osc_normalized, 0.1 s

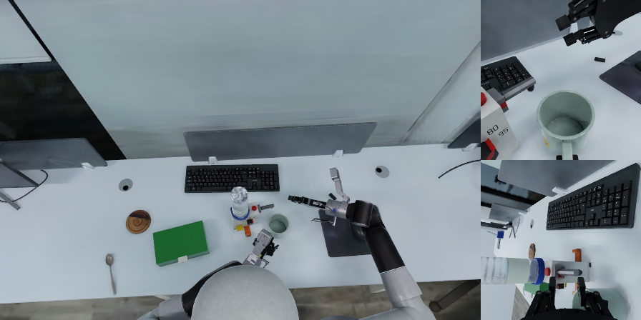R 482 -210 179, 43 80 -42, 11 -51 -85, 29. L 360 -109 66, 67 -50 -55, -58 -81 2, 12. Camera 55 -5 1252, 50 0 -87, -4 -100 -2

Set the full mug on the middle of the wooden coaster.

[0.000, 0.000, 0.000, 0.000, 0.000, 0.000, 0.14, -0.045, 0.068, 0.038, 0.003, 0.003, -0.065, 1.00]
